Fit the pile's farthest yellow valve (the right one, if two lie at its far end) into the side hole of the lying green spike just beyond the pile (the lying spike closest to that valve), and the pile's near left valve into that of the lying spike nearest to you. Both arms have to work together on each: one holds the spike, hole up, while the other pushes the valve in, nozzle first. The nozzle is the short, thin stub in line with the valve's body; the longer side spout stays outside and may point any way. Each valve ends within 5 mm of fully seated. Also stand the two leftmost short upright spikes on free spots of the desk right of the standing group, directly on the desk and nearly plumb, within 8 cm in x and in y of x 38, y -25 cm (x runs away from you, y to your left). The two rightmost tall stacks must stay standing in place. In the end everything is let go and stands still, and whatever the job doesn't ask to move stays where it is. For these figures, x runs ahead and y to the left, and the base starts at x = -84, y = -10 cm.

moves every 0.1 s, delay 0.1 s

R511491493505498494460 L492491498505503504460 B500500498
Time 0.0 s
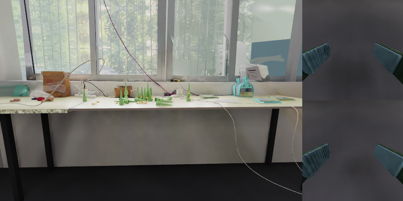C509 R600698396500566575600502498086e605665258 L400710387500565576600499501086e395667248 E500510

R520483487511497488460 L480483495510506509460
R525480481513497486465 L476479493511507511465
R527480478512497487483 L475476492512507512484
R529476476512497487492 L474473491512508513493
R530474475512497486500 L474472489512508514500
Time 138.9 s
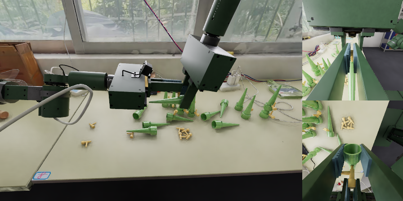C534 R526556334478597502506503400027e622494310 L523542333599509505505500400005e367543328 E500535

L499505501
L500500500
L500500500
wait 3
L502500500
L503499500
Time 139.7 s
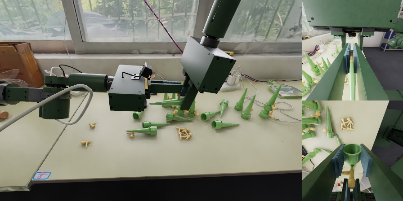C534 R526557334478598501506503400027e622495310 L523543333599509505505500400005e367544328 E500535

L503499499
L504500499
L503500500
L501500500
hold
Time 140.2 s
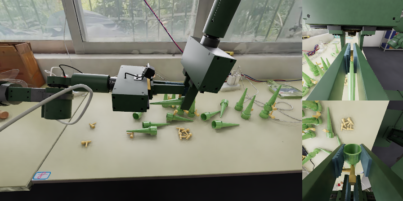C534 R526557334478598502506503400027e622495310 L525543333599509505505500400005e368544328 E500535

hold
L498501500
L496502499
L498502500
L499503500
L500504500
L500505500
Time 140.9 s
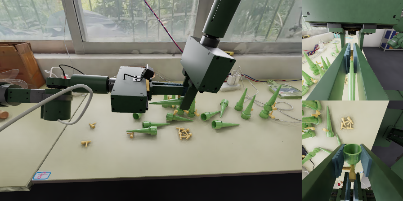C534 R526557333478597501506503400027e622495310 L524544333599509505505500400005e368545328 E500535

L500503500
L500500500
hold
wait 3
L500499500
L500499500500500500517
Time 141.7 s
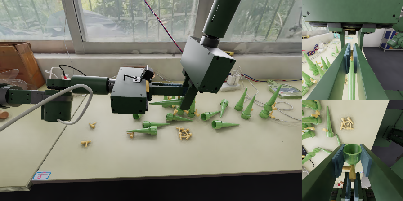C534 R526557333478598501506503400027e622495310 L524544333599509505505500400005e368546328 E500535

L500500500500500500517
L500500500500500500506
hold
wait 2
L495497499
L490494499
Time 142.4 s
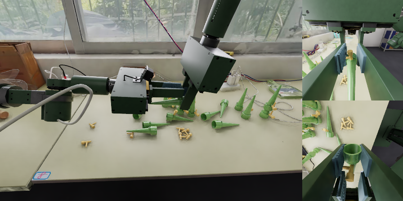C534 R526557334478598501506503400027e622495310 L523545333599509505505500400022e365542326 E500535

L474483499
L460474498
L455469499
L455468499
L473479499
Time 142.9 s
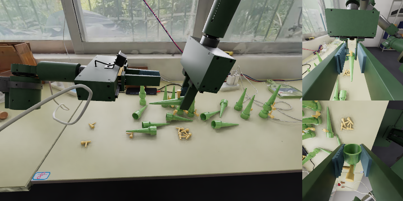C534 R526557334478598501506503400027e622495310 L505533332599509505505499400022e353526313 E500535

L492492501
hold
hold
hold
R495508496500500499490e494496498
R485529487500499496490e480487494
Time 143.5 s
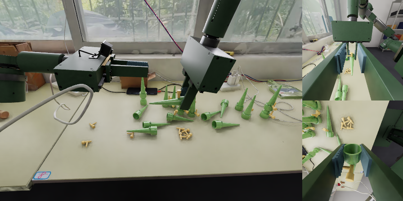C534 R525557334478597502506503400027e618493308 L503530332599509505505500400022e349519306 E500535

R480552479500500493490e464478488
R484564478501501492490e456474483
R494559483501502492490e458477482
R501539490501502494490e471486487
R502516497501501497490e487494494
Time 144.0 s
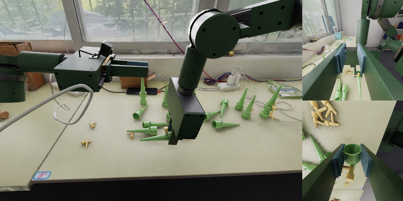C534 R519584324490599502505503400027e604484303 L503530332599509505505500400022e349519306 E500535

R501503500
hold
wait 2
R500506500
R500512500
R500515500
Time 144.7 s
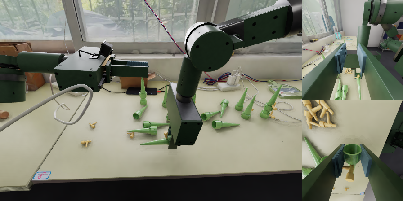C534 R519587325490599503504504400027e602483302 L503530332599509505505500400022e349519306 E500535

R500515500
R500511500
R500507500
R500505500
R500503500500500500516
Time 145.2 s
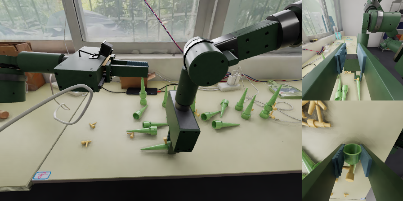C534 R519592325490599503504504400027e600484304 L503530332599509505505500400022e349519306 E500535

R500501500500500500516
R500500500500500500512
hold
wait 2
R501494500
R501488499
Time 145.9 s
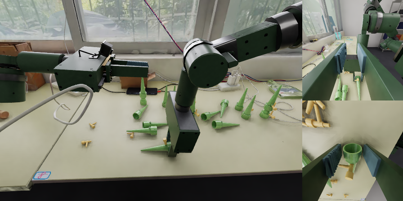C534 R520592324491600503504503400042e601484303 L503530332599509505505500400022e349519306 E500535

R503475499
R504463499
R504458500
R504458500
R504459499
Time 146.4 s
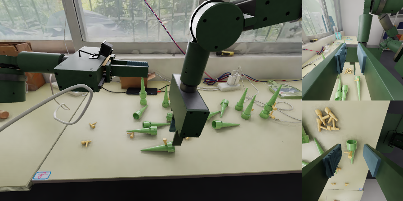C534 R522574324491600503505503400042e605481299 L503530332599509505505500400022e349519306 E500535

R504459499
R502476499
R500493500
hold
hold
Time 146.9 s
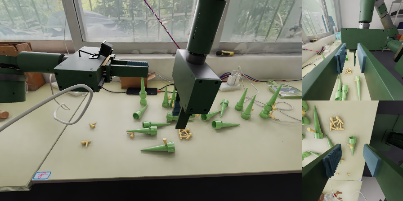C534 R522563324490599503504504400042e607478295 L503530332599509505505500400022e349519306 E500535

hold
hold
hold
hold
hold
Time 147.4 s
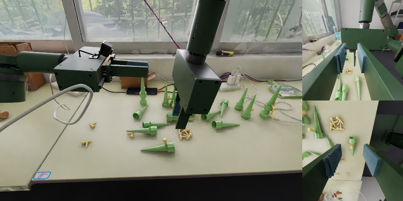C534 R522563324490599503504504400042e607478295 L503530332599509505505500400022e349519306 E500535

hold
hold
hold
hold
hold
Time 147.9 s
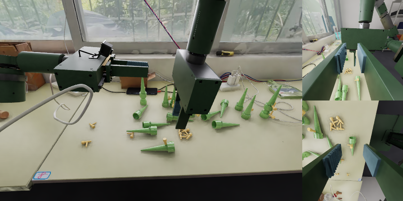C534 R522563324490599503504504400042e607478295 L503530332599509505505500400022e349519306 E500535

done
